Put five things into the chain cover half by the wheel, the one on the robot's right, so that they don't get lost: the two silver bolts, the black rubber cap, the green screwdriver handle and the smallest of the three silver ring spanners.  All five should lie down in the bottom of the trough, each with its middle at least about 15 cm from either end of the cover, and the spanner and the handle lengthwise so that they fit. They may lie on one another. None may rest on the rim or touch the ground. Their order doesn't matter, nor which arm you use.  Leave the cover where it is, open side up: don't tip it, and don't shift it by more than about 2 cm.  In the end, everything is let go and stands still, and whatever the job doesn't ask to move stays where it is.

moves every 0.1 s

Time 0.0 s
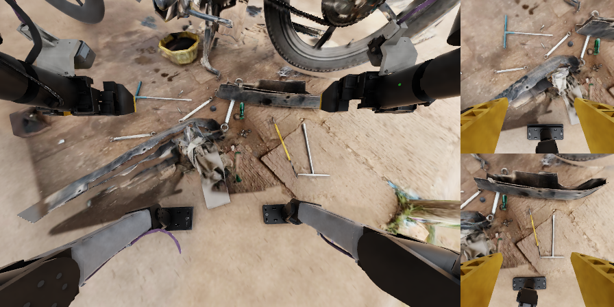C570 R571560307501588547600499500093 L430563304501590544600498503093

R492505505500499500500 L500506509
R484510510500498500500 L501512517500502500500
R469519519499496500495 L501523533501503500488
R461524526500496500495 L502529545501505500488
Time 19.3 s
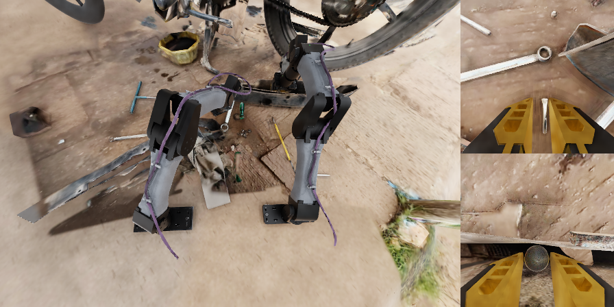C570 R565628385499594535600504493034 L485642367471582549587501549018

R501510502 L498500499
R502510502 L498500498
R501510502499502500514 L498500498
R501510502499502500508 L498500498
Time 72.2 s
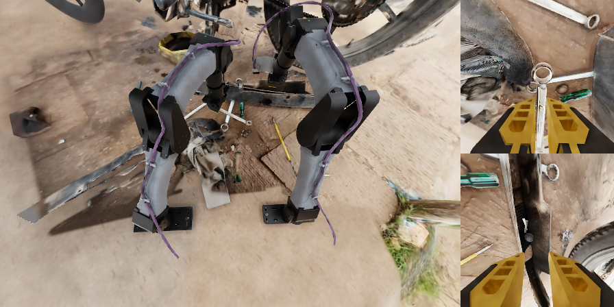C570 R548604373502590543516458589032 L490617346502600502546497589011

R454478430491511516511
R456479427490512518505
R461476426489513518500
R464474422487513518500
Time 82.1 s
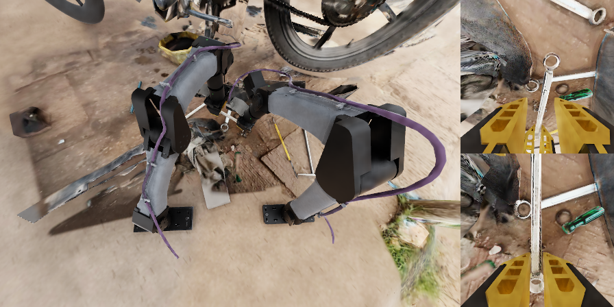C570 R516626333473594523554495584013 L492619346505600501544497590035

R496487499502497505490 L494493500502503502500
R496487500502497505490 L494493500502503503500
R496487500502497505490 L493493500502503503500
R496487500502497505490 L493483500502503503500
R497487500502497505490 L492472500502503503500
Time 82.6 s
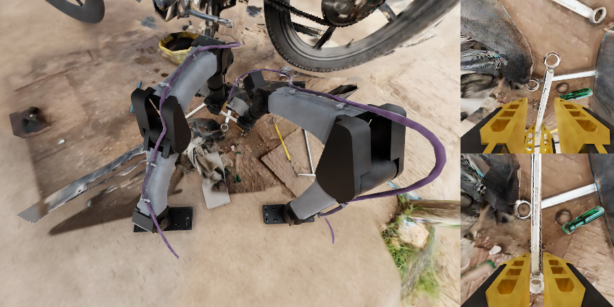C570 R516626333473594523554495584013 L492618346505600501544497590035

R496487500502497505490 L487458499505503503500
R495487499502497504490 L480458494504504504500
R495487499502497504490 L461476487500508509500
R496487499502497504490 L446476489501512512500
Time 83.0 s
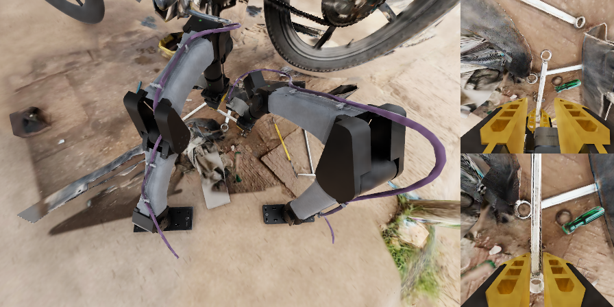C570 R516626333473594523554495584013 L490607345506600504546493589035

R497487500502497504490 L433476491503514514500
R497487500502497504490 L425480496504515516500
R502478503503495502490 L425486498505516517500
R507469506505493499490 L430490502507518516500
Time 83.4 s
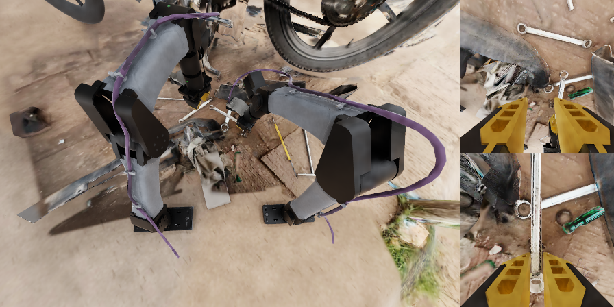C570 R516625333473594522553495584013 L472601340498600502554499584035

R518454513507491496490 L436490504509518515500
R529443521509490493490 L441489507510517514500
R545436527512486487490 L447488509511515513500
R555436528513482481490 L453489509510514512500
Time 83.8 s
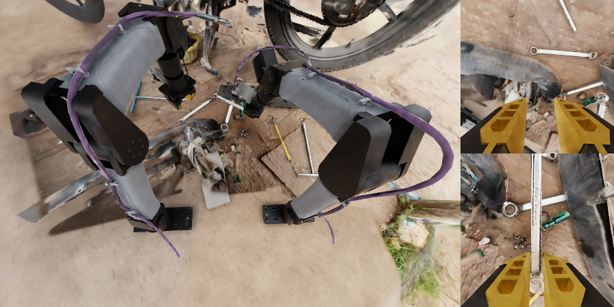C570 R524611342478593530547483586013 L458600339492599507564500577035

R561441526512479477490 L460491508508512511500
R563447525511478476490 L465492508507510511500
R564455525509478475490 L472493508506508510500
R565463526507479474490 L478494507506506509500
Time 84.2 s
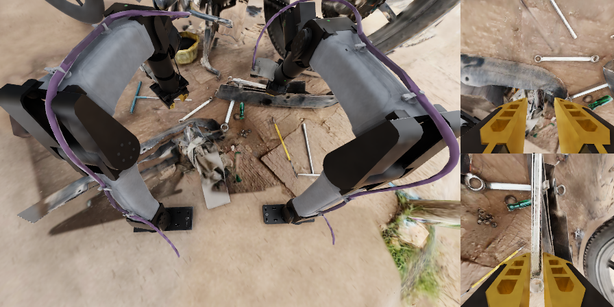C570 R543592354492590544528460587013 L452599339489599509569501573035

R566470529506479475490 L481494507505504508500
R567473532506479476490 L482494506505503507500
R569481533506481478490 L482494506505503507500
R568488534505482480490 L482494506505503507500
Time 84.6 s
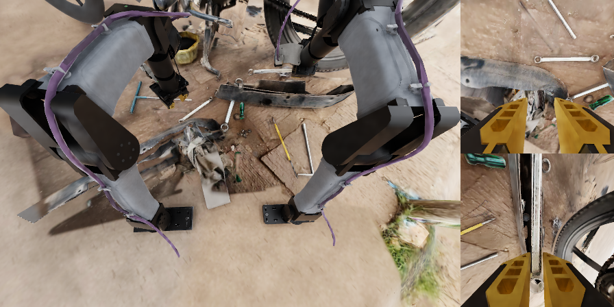C570 R565584366505585552506448585013 L452599339489599510570501572035

R563494532504483482490 L482494506505503507500
R557496532504484484490 L482494505505502507500
R548499528504484485490 L482494505505502507500
R542501525505485486490 L482494505505502507500
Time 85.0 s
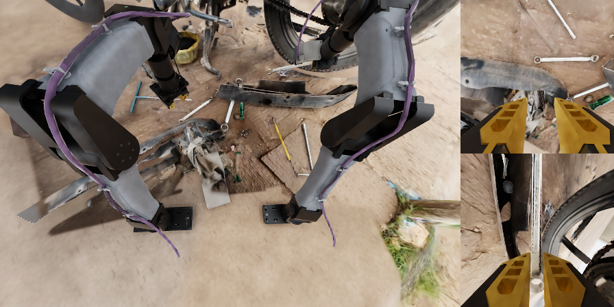C570 R585585376513582556490445583013 L452599339489599510570500571035

R529509520501487491490 L482493505505502507500
R519513520500490496490 L482493505505502507500
R509516516499492499490 L482494505504502507500
R501523505495493501490 L482494505504502507500
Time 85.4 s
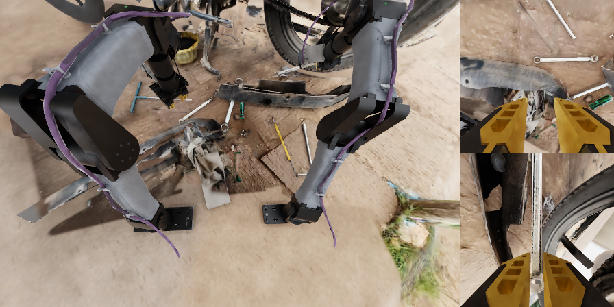C570 R592589383515580558482445582013 L452599339489599510570500571035

R498524499493494502490 L482494505504502507500
R499525500493495502490 L482494506505502507500
R499527500493496502490 L482494506505502507500
R499527499493496501490 L484494504504502506500
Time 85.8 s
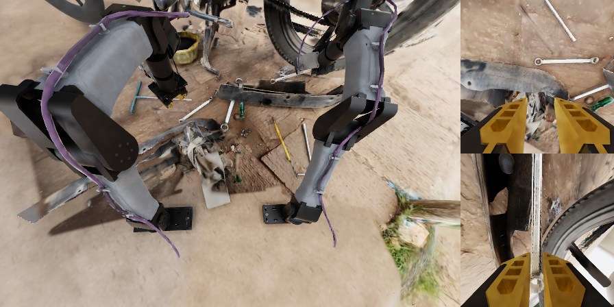C570 R592598383514584552481451585013 L451599339488599511570501571035

R499525497493496501490 L487495504504502505500
R499527497493497501490 L488496503503501505500
R500533497492497501490 L488496503503501505500
R500536497491498502490 L488496503503501505500
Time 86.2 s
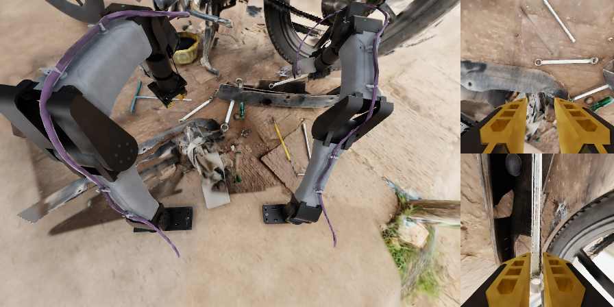C570 R592602383513587548482454587013 L450599339488599512571501571035

R501535499492498502490 L488496503503501505500
R501532500493498501490 L488496503503501505500
R501526499494498501490 L488496503503501505500
R502521498495498501490 L488496503503501505500
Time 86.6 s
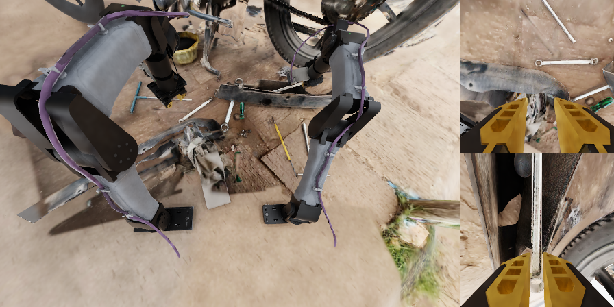C570 R592615383511591541482461591013 L450599340486598512571501571035

R502518498496499501490 L490496503503501504500
R502518498496500500490 L494497502502501503500
R502519498496502500490 L497499502
R502522499496503500490
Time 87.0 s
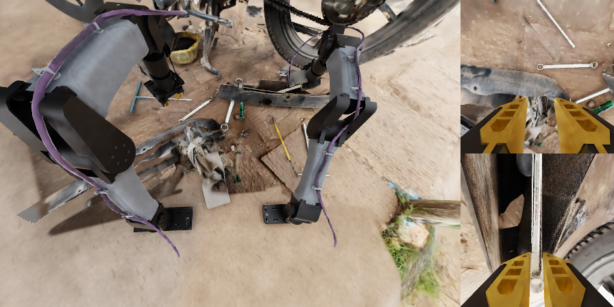C570 R592618383512591539483463591013 L448598340484598514571501570035

R501519499497503501490
R500514499497502501490
R499509500
R499506501
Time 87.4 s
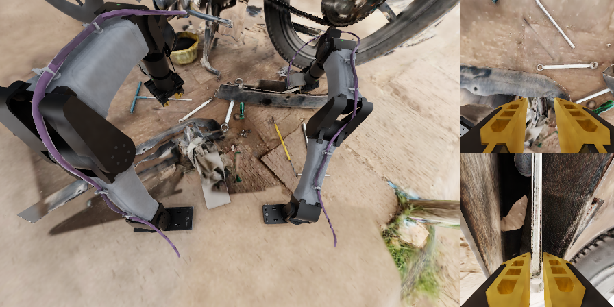C570 R593622382512593536485466593013 L447598340484598515571501570035

R499504501
R499503501
R499503501
R499503501
R499503501
R498503501
R499503501
R499503501
R499503501
R499503501
R499503501
R499503501500500500514
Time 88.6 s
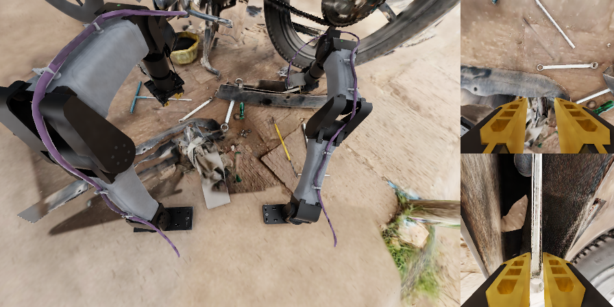C570 R593622382512593536485466593013 L447598340483598515572502570035

R499503501500500500508
R499504501500499500506
R498505498
R498504497
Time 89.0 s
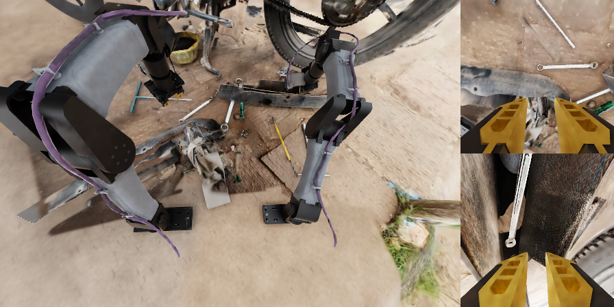C570 R593622383512592537486465593021 L447598340483598515572502570035

R498502498
R498502498
R498502497
R498502497
R498502497
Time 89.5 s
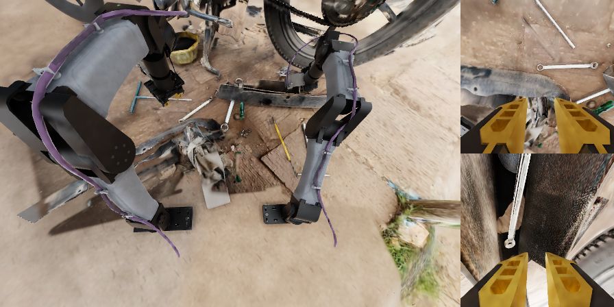C570 R593623384513592537486465592020 L447598340483598515572502570035

R498500496
R498500496
R498500496
R498500496
R498500496
R498500496
R498500496
R498500496
R498500496
R498500496
R498489497501499500500
R498477497503499500500
R498459497506499499500
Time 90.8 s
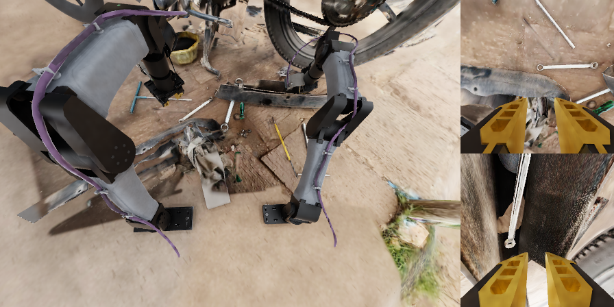C570 R593622383513592537486464592020 L447598340483598515572502570035

R499442498509499498500
R494427494513499498500
R489417491516500497500
R472430483515511505516
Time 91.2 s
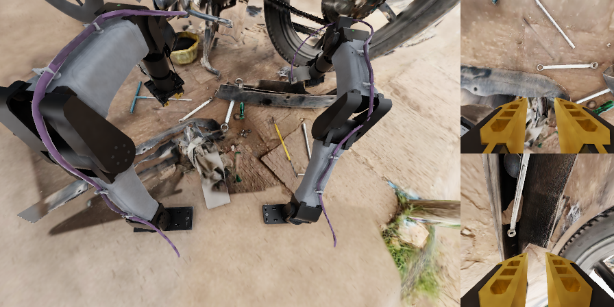C570 R591608380514589543486459590024 L447598340483598515572502570035

R457446484516523513516
R442470479514533522523
R434484476513539526515
R433486475512543528507
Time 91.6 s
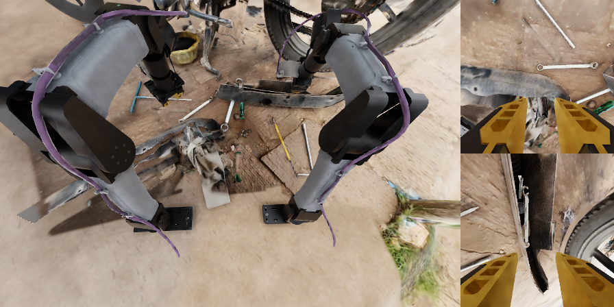C570 R571603370510589545517454587050 L447598340483598515572502570035

R435480476514546529500
R439479478514546528500
R442484477513544527500
R444492479512545528500
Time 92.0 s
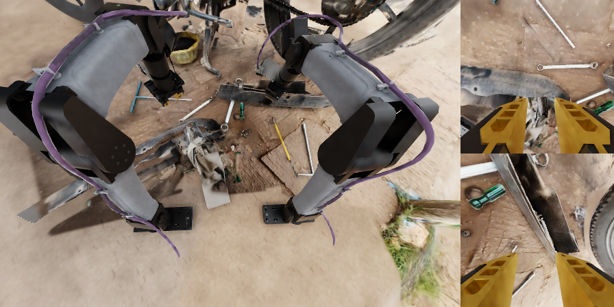C570 R548603359507588546559459569050 L447598340483598515572502570035

R446500479510547529500
R447505480509548530500
R448507481509548530500
R454509484509546529500
